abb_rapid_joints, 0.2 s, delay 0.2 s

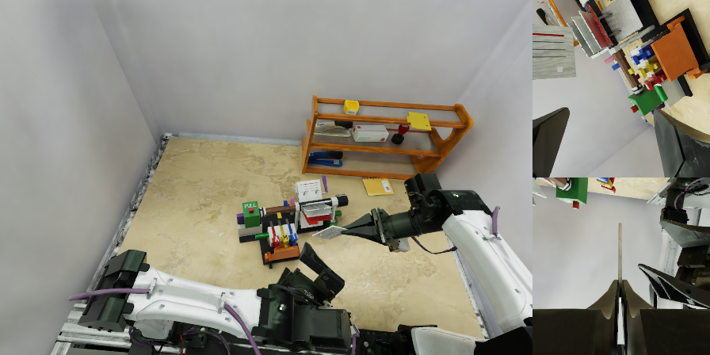R joints 8 76 69 -75 -50 92, 214 -129 254, 1 77 -64, -99 -8 -11, 3. L joints -93 90 70 -43 -52 49, 143 -18 214, 78 -29 -55, -40 43 -81, 88. Camera -83 53 819, 62 4 -79, 8 -100 2
T_ROB_R: MoveAbsJ [8.3,76.1,68.8,-75.1,-49.5,91.7], vmax, fine, tool0;
T_ROB_R: g_MoveTo 2.9;
T_ROB_L: MoveAbsJ [-92.5,90.0,70.5,-43.1,-52.1,49.3], vmax, fine, tool0;
T_ROB_L: g_MoveTo 87.6;

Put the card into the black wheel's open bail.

T_ROB_R: MoveAbsJ [8.1,76.4,52.8,-63.8,-54.8,98.9], vmax, fine, tool0;
T_ROB_R: g_MoveTo 0.0;
T_ROB_L: MoveAbsJ [-98.7,100.1,66.1,-27.1,-66.3,55.4], vmax, fine, tool0;
T_ROB_L: g_MoveTo 88.0;
